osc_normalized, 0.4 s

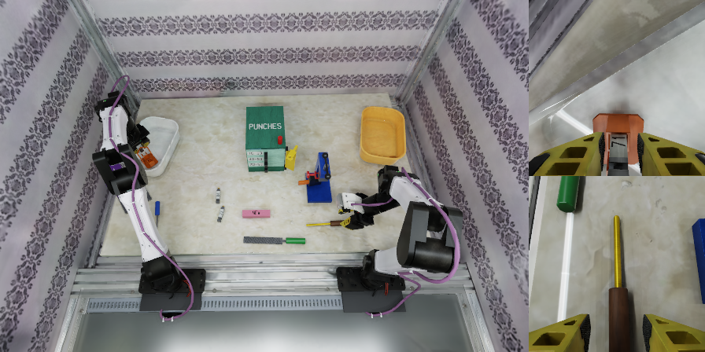R 181 -237 63, -3 64 -77, 100 1 -4, 34. L 474 484 57, 7 7 -100, 70 -71 0, 22. Camera -162 3 957, 49 1 -87, -1 -100 -2

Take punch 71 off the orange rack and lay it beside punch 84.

[-0.004, 0.003, 0.000, -0.006, 0.008, 0.003, 0.24, 0.000, 0.000, 0.000, 0.000, 0.000, 0.000, 0.51]
